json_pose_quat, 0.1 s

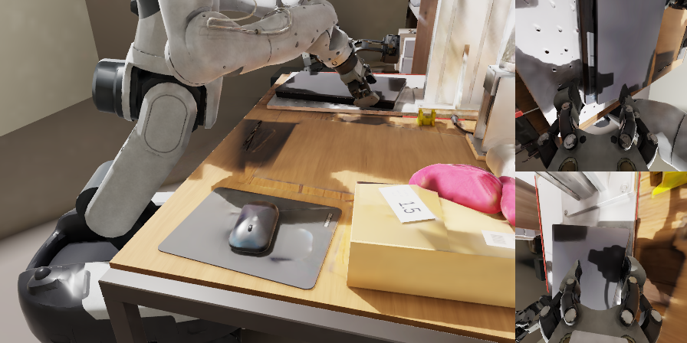R 441 -92 47, 68 22 -70, -29 -80 -53, 71. L 335 179 57, 11 -65 -75, -39 -72 57, 66. Camera 96 -1024 325, 4 89 -46, 100 -6 -4
{"right": {"position": [0.441, -0.092, 0.047], "rotation": [0.211, -0.891, 0.237, -0.323], "gripper": 0.071}, "left": {"position": [0.335, 0.179, 0.057], "rotation": [0.332, 0.920, -0.169, 0.122], "gripper": 0.066}}

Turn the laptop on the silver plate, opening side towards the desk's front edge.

{"right": {"position": [0.446, -0.081, 0.052], "rotation": [0.222, -0.892, 0.204, -0.337], "gripper": 0.070}, "left": {"position": [0.319, 0.173, 0.056], "rotation": [0.334, 0.923, -0.150, 0.120], "gripper": 0.065}}
